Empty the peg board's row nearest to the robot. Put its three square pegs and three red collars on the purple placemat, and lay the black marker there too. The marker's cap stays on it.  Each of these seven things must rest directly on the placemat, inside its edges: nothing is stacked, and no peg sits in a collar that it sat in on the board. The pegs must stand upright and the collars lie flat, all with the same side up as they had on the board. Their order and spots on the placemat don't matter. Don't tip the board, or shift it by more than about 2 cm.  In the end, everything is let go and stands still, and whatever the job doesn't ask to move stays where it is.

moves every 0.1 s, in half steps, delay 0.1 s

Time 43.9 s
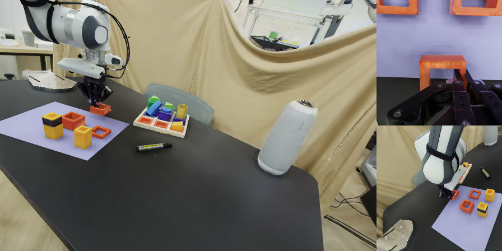C526 R423588420500600500401500516007e420449327

R462520466
R491520475
R503522481
R504516484
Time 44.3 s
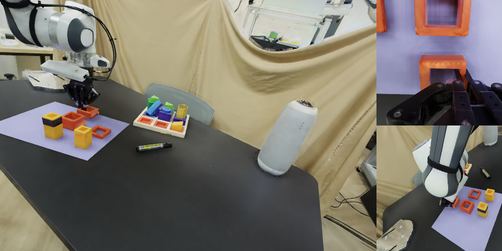C526 R416591417500600500401500517007e417449328

R502510488
R501504489
R501500489
R501498489
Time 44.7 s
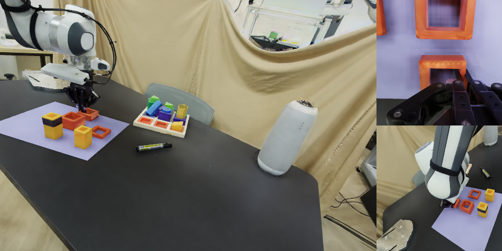C526 R416593416500600500401500517007e417450329

R501498489
R501498489
R501498489
R500498491
R500498491
R500496491
R501496494
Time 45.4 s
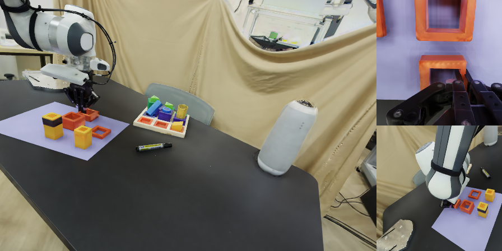C526 R416593416500600500401500517007e417450328

R500496496
hold
hold
R501498503
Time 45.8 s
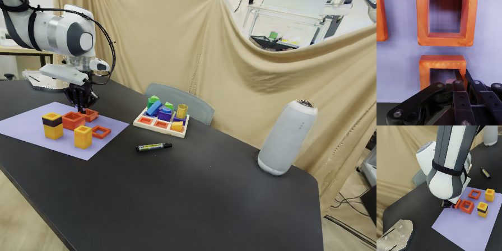C526 R416593415500600500401500517007e417449328

R500498504
R500498504
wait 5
R499500502500502500525
R499500502500502500525
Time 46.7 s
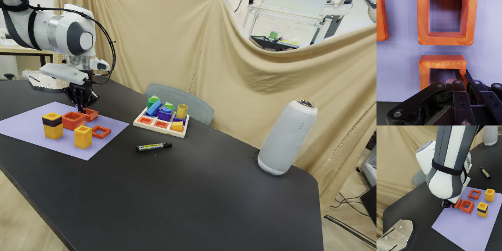C526 R416593415500600500401500517008e417449328

R499500502500502500524
R499500502500500500514
R498476499498500499505
R500450496
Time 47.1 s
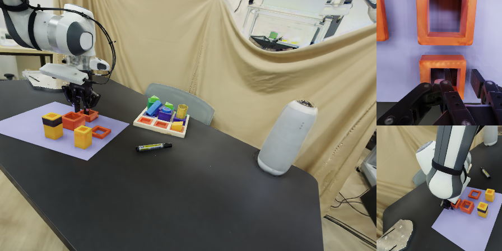C526 R416593415500600500402500518032e417449328

R528428499497500501540
R556414501497498501540
R606428500497496501539
R644446502496494503529
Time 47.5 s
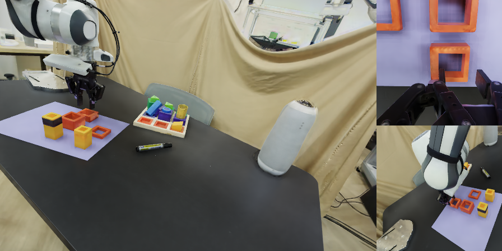C526 R421584417501600501402501519050e418445325

R668470504495492504520
R676486510495492504510
R673496516496490507500
R667504523496490507500
